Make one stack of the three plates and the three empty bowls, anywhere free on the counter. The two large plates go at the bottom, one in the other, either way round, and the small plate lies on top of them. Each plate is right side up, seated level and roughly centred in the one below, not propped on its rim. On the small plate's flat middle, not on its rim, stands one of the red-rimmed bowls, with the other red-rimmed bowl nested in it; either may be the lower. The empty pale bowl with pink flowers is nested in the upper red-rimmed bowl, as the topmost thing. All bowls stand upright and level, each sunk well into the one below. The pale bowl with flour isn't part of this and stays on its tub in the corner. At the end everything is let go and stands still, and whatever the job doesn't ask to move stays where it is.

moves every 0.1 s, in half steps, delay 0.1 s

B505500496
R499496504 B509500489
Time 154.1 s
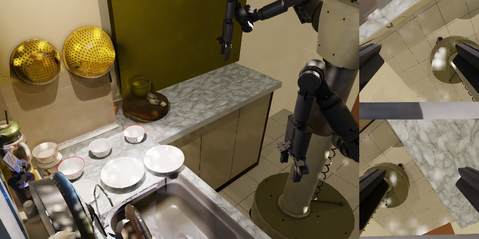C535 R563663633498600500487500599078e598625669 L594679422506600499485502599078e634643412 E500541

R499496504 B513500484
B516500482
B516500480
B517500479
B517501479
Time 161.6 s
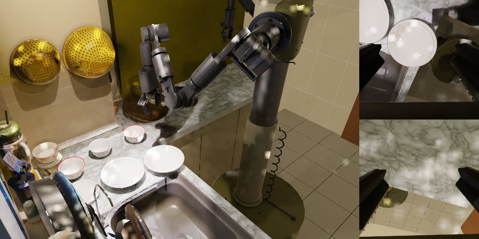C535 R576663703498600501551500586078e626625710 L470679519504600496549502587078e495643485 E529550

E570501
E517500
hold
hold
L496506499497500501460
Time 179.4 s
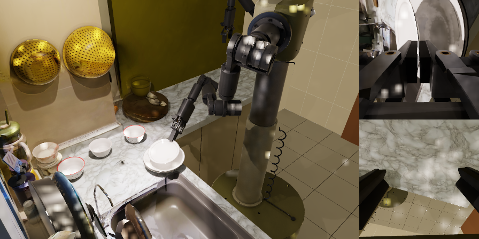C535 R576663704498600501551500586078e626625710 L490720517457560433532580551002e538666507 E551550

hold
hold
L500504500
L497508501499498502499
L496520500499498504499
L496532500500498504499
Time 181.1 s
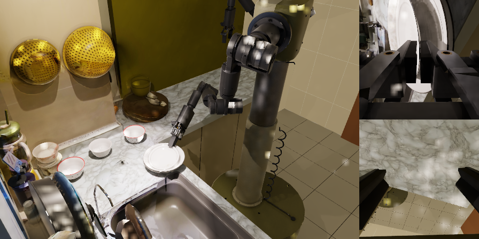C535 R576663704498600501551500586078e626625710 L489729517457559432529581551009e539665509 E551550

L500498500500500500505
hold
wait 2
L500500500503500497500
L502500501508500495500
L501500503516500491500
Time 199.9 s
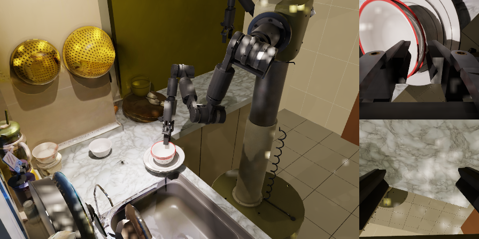C535 R576663704498600501551500586078e626625711 L485722516490591460523541588019e519663489 E551550

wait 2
L501492503
L502482507
L501466509
L499452508
L481460506502508501500
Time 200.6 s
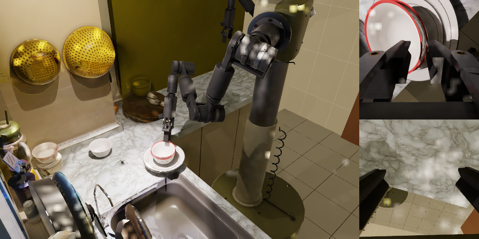C535 R576663704498600501551500586078e626625711 L485717517490591460523542588019e518662491 E551550

L464472504502516501500
L445478505500524500500
L426482509500530500500
L414486508499534502500
L409490509499536502500
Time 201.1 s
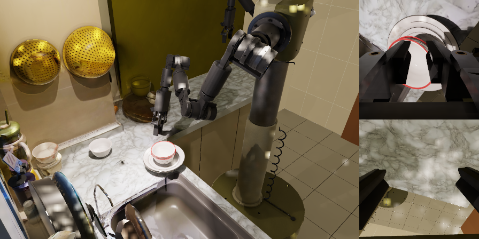C535 R576663704498600501551500586078e626625711 L471710519482591463541541581019e509656489 E551550

L407496510500536500500
L405500509502536501500
L405506509502538501500
L405512507500538500500
L409520509500536500500
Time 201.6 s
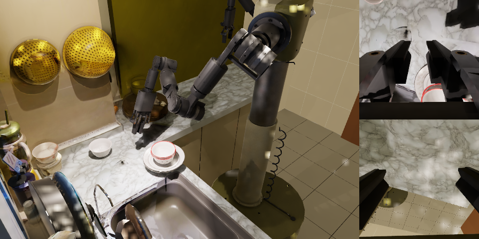C535 R576663704498600501551500586078e626625711 L446711522470591473568541561019e498647482 E551550

L411526509501534503500
L416532509502534501500
L420534509500532500500
L436528506500524500500
L449522505500520500500
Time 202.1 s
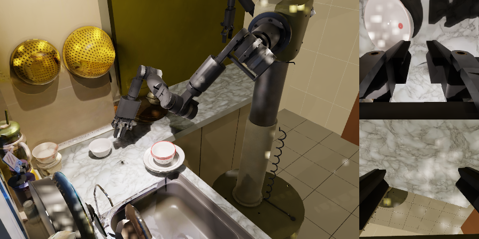C535 R576663704498600501551500586078e626625711 L423719524463591484584541536019e492640478 E551550

L466514504500514500500
L480508503502508501500
L491502501
hold
hold
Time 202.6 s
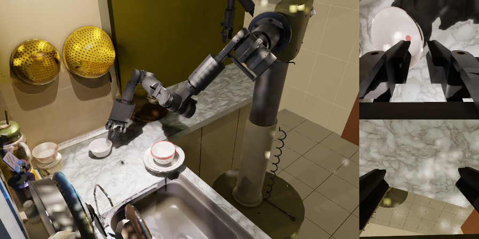C535 R576663704498600501551500586078e626625711 L417722525461591488587541528019e490638478 E551550

hold
L498510499498500499510
L495520496497498501510
L491528495499498502508
L489532494
L493526495
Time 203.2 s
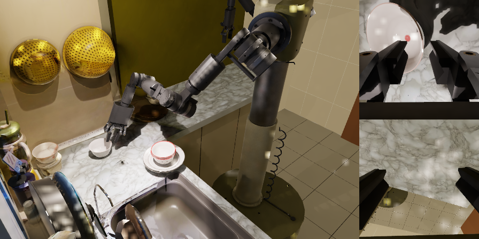C535 R576663704498600501551500586078e626625711 L415726524461591487586541529027e491639479 E551550

L494518498
L496508500
hold
hold
hold
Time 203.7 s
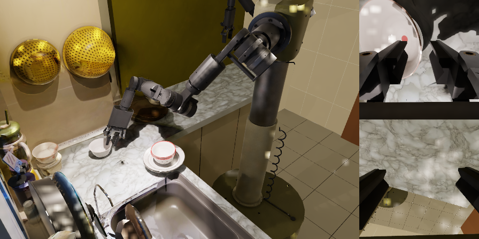C535 R576663704498600501551500586078e626625711 L414730523461591487587541529027e491640480 E551550

L500500500498500499473
L500500500498500499473
L499500502500500500483
hold
hold
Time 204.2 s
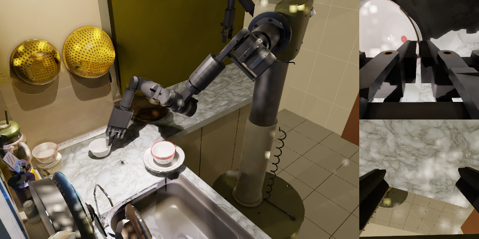C535 R576663704498600501551500586078e626625711 L414730523461591486587541529004e491639481 E551550

hold
L500490500
L500480500
L509462499500494500496
L518448496500490500496
L537440497500480500496
L554438492499470502496
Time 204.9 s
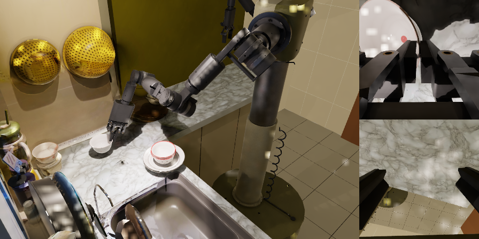C535 R576663704498600501551500586078e626625711 L418721523462591484585541534004e491639480 E551550

L563438491497466501496
L565438492500462500496
L573450493500460500496
L577460493497460501496
L581474494498458499496
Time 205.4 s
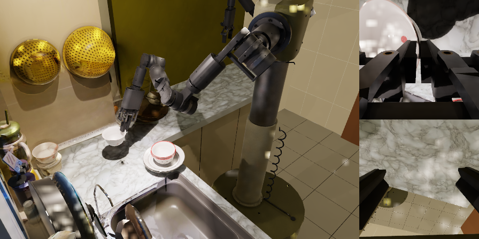C535 R576663704498600501551500586078e626625711 L436705521469591471566542562004e493641484 E551550

L582488492500456500496
L582496492500456500496
L584500493498456499496
L584500493498456499496
L582500492500456500496
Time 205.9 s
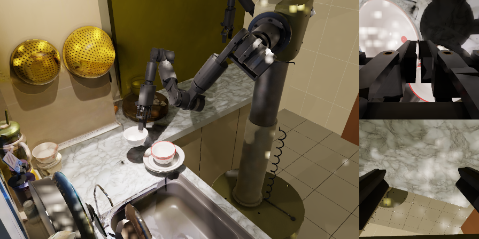C535 R576663704498600501551500586078e626625711 L458703519484590460534543583004e500647493 E551550

L579502493500458500496
L577502493498462499496
L564504494498468499496
L550508497500474500496
L533508497500484500496
